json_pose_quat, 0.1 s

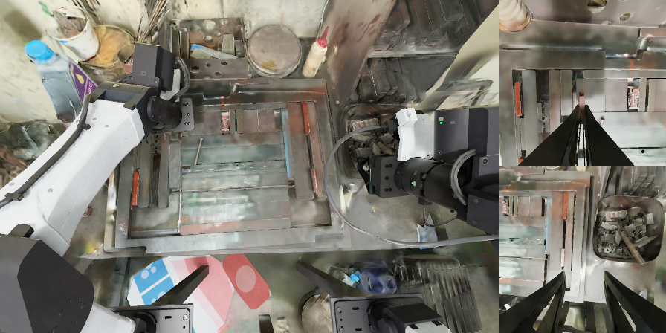R 304 -223 164, 42 8 -90, 8 -100 -5, 54. L 462 180 71, 37 -3 -93, 3 -100 4, 8. Camera 194 29 605, 26 -2 -97, -4 -100 1
{"right": {"position": [0.304, -0.223, 0.164], "rotation": [0.034, -0.975, -0.036, -0.218], "gripper": 0.054}, "left": {"position": [0.462, 0.180, 0.071], "rotation": [0.017, 0.982, 0.016, 0.189], "gripper": 0.008}}

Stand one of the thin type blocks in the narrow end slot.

{"right": {"position": [0.307, -0.236, 0.158], "rotation": [0.005, -0.979, -0.005, -0.205], "gripper": 0.055}, "left": {"position": [0.458, 0.188, 0.059], "rotation": [0.001, 0.984, 0.014, 0.178], "gripper": 0.000}}
